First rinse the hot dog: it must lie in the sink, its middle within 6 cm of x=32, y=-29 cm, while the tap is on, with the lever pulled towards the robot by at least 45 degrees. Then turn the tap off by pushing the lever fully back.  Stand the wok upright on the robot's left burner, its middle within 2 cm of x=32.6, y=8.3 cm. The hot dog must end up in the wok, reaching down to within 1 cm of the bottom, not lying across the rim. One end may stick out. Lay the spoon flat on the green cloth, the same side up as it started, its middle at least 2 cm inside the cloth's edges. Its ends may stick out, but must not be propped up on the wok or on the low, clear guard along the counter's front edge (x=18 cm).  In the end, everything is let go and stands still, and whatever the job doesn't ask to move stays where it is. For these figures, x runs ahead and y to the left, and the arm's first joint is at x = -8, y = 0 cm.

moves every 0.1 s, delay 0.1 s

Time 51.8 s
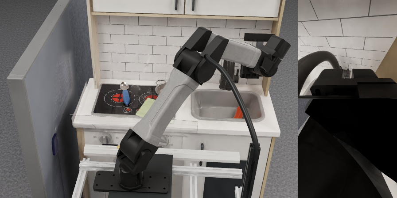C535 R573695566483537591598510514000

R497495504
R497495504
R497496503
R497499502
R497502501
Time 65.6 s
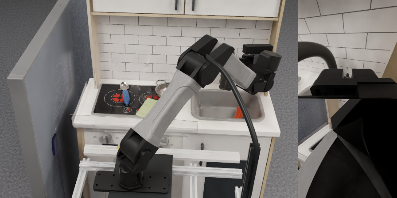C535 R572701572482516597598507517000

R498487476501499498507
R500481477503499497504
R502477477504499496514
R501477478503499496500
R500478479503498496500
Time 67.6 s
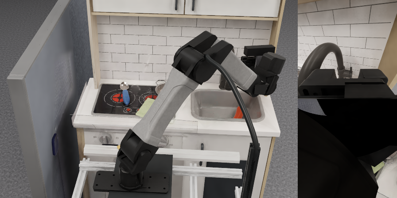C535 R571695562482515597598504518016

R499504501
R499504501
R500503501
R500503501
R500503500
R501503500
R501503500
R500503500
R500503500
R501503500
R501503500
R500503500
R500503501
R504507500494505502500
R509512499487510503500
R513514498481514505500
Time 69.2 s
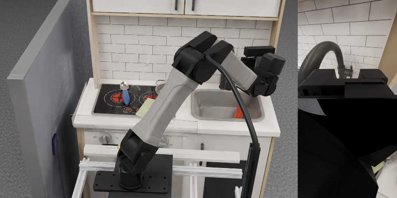C535 R571698561484519597599509514016

R515510499478516504500
R515505500478517502500
R513504497477517502500
R511503493476518503500
R511500490476518502500
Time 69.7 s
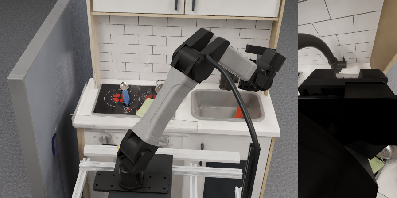C535 R574705560499544590598518492016

R507494477480516499500
R501491464483514496500
R496486453486513494500
R498481465491509493500
R500477466493509491500
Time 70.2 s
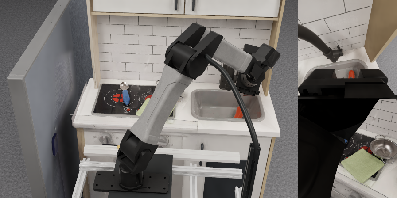C535 R571708549510564577595516474016

R500477465493509489500
R493479457491509490500
R498478467494508490500
R493479470498509491509
R486484470502510493509
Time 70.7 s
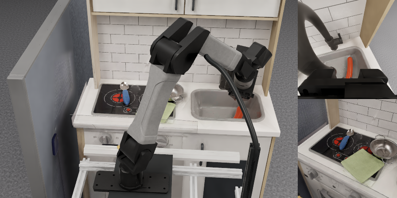C535 R566704537521569569593507465019

R478487467504511494505
R489484478506510494500
R490479486508511492504
R488477491509512492505
R477480488509514493500
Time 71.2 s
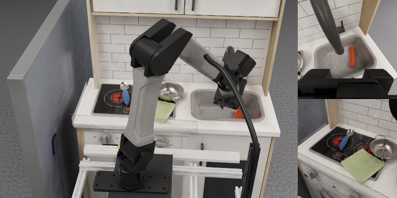C535 R553706525528569567589507455029

R483480493508511494500
R480479502506502493500
R477479507504495494500
R474481507502491494500
R468483509499488496506
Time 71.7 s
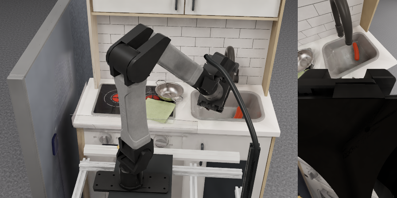C535 R542703523531566569589506454029

R463486510497485497506
R459490510495484498505
R457490511495483498500
R458489511495483498500
R460487511495484497500
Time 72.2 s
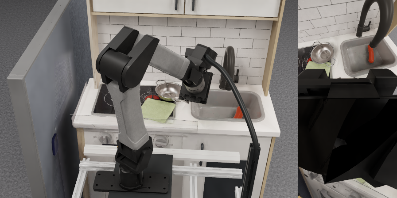C535 R525701529516569570597504474035

R462486512496485497505
R463483515498487496505
R464482517499488496500
R477483513500493496500
R477484513501495496500
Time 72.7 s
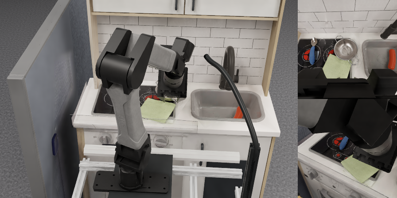C535 R507701534501575567600503496039

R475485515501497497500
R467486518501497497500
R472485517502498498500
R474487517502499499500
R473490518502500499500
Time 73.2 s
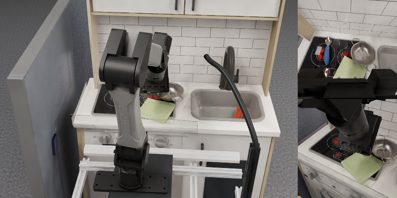C535 R495701537496576565600501504039

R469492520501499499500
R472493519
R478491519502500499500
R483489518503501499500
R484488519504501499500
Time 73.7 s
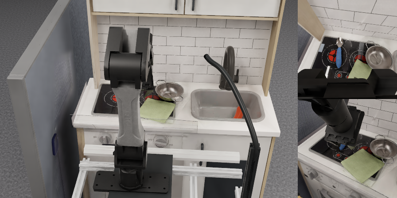C535 R483702541493578562600501510039

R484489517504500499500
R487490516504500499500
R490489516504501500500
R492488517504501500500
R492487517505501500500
